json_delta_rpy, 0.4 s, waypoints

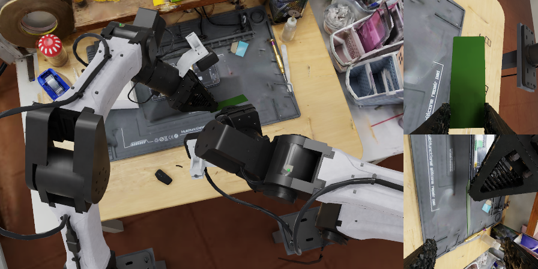R 216 -78 167, 67 6 -74, 74 4 68, 56. L 289 -53 107, -40 -70 -59, -76 -10 64, 29. Camera -3 -2 868, 29 -2 -96, -23 -97 -5

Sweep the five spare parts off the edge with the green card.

{"right": {"position": {"x": 12.2, "y": -1.6, "z": -17.0}, "rotation": {"roll": -1.6, "pitch": -1.7, "yaw": -2.2}}, "left": {"position": {"x": -12.7, "y": 12.3, "z": 14.4}, "rotation": {"roll": -2.3, "pitch": 6.1, "yaw": -3.6}, "grip": 0.24}}
